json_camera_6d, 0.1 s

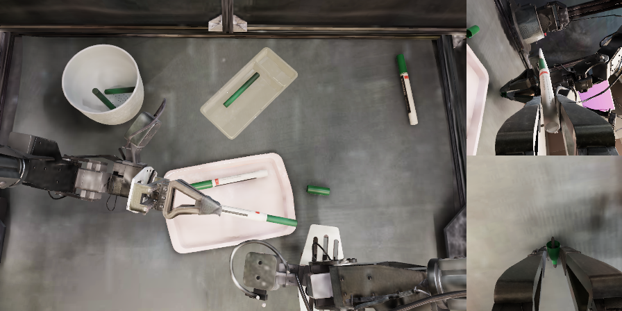R 130 199 664, -1 25 97, 13 -96 25, 9. L -28 75 577, 98 18 -3, -3 0 -100, 13. Camera 703, 1 -25 -97
{"right": {"position": [0.130, 0.199, 0.664], "rotation": [-0.991, -0.132, 0.025, 0.134, -0.960, 0.247], "gripper": 0.009}, "left": {"position": [-0.028, 0.075, 0.577], "rotation": [0.178, -0.984, -0.003, -0.030, -0.002, -1.000], "gripper": 0.013}}

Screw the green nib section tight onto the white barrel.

{"right": {"position": [0.131, 0.193, 0.653], "rotation": [-0.991, -0.132, 0.023, 0.134, -0.960, 0.247], "gripper": 0.000}, "left": {"position": [-0.028, 0.075, 0.577], "rotation": [0.179, -0.984, -0.002, -0.030, -0.004, -1.000], "gripper": 0.000}}
